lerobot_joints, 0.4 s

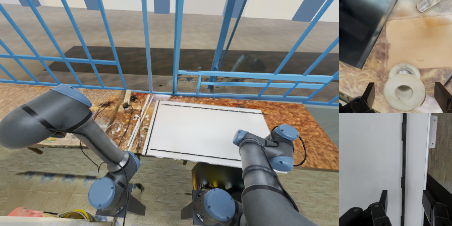R joints -115 -77 -133 -59 88 67, 254 -531 126, 0 -3 -100, -100 5 0, 49. L joints -26 -113 -107 -49 90 33, 367 708 43, 0 0 -100, 50 -86 0, 79. Camera -80 -30 899, 64 3 -77, 8 -100 3
{"right_j1.pos": -115.2, "right_j2.pos": -77.0, "right_j3.pos": -133.3, "right_j4.pos": -59.0, "right_j5.pos": 88.5, "right_j6.pos": 67.2, "right_grip.pos": 56, "left_j1.pos": -26.5, "left_j2.pos": -113.4, "left_j3.pos": -107.4, "left_j4.pos": -49.1, "left_j5.pos": 90.3, "left_j6.pos": 32.8, "left_grip.pos": 90}

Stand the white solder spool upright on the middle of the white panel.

{"right_j1.pos": -115.2, "right_j2.pos": -77.0, "right_j3.pos": -133.3, "right_j4.pos": -59.0, "right_j5.pos": 88.5, "right_j6.pos": 67.2, "right_grip.pos": 57, "left_j1.pos": -26.4, "left_j2.pos": -113.8, "left_j3.pos": -107.7, "left_j4.pos": -48.4, "left_j5.pos": 90.3, "left_j6.pos": 32.8, "left_grip.pos": 92}
